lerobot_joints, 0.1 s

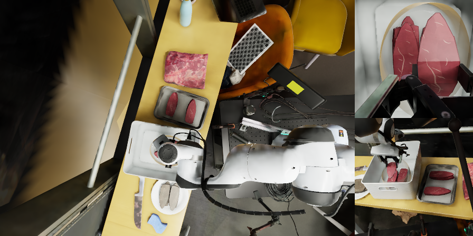R joints -8 29 7 -106 7 136 2, 648 15 152, 1 15 -99, 16 98 15, 56. Camera 603 -141 1175, 0 -3 -100, -100 2 0
{"j1.pos": -7.9, "j2.pos": 29.4, "j3.pos": 7.4, "j4.pos": -106.0, "j5.pos": 7.2, "j6.pos": 136.5, "j7.pos": 2.5, "grip.pos": 63}

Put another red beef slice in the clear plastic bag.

{"j1.pos": -6.9, "j2.pos": 38.9, "j3.pos": 8.2, "j4.pos": -101.3, "j5.pos": 8.8, "j6.pos": 142.3, "j7.pos": 4.0, "grip.pos": 39}
